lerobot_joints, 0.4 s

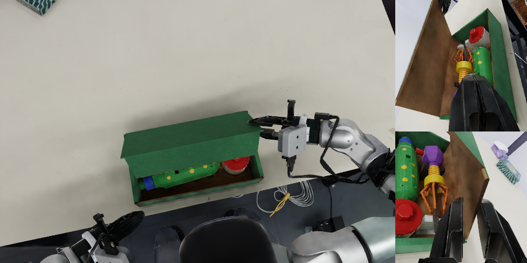R joints -34 -91 50 -6 45 -39 30, 274 -127 166, 41 86 -30, 81 -19 56, 11. L joints -62 128 -99 -28 -10 -63 1, 151 131 178, 39 -86 -32, -71 -6 -70, 0. Camera 76 37 933, 27 -6 -96, -23 -97 0
{"right_j1.pos": -34.1, "right_j2.pos": -90.5, "right_j3.pos": 50.3, "right_j4.pos": -6.1, "right_j5.pos": 44.7, "right_j6.pos": -38.7, "right_j7.pos": 30.3, "right_grip.pos": 14, "left_j1.pos": -61.6, "left_j2.pos": 128.5, "left_j3.pos": -98.7, "left_j4.pos": -27.9, "left_j5.pos": -10.3, "left_j6.pos": -63.3, "left_j7.pos": 1.2, "left_grip.pos": 0}

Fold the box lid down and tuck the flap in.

{"right_j1.pos": -19.6, "right_j2.pos": -87.3, "right_j3.pos": 39.3, "right_j4.pos": -4.1, "right_j5.pos": 12.4, "right_j6.pos": -50.8, "right_j7.pos": 9.6, "right_grip.pos": 9, "left_j1.pos": -61.1, "left_j2.pos": 128.2, "left_j3.pos": -98.2, "left_j4.pos": -27.6, "left_j5.pos": -10.6, "left_j6.pos": -63.5, "left_j7.pos": 1.1, "left_grip.pos": 0}
